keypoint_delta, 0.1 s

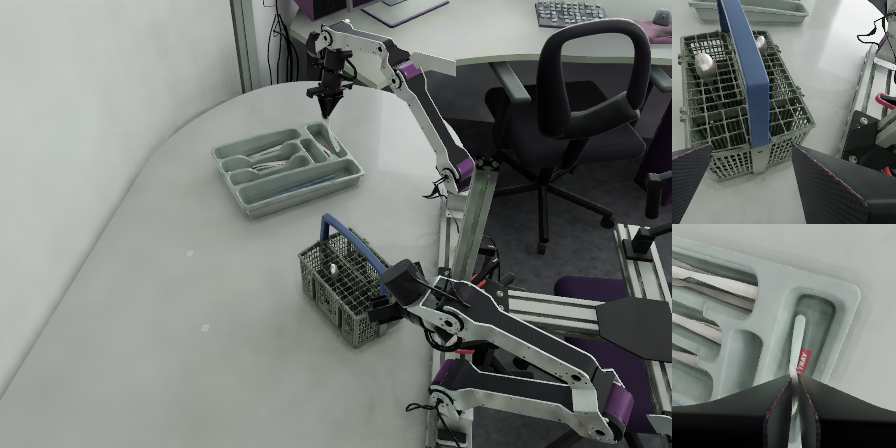R -32 954 1381, -16 97 -19, 70 25 67, 4. L 108 869 658, -21 67 71, 95 -3 31, 49. Camera 1064, 0 71 70, 100 0 0

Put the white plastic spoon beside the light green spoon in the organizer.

R497532509501498489495497482 L500500500504500501496500499
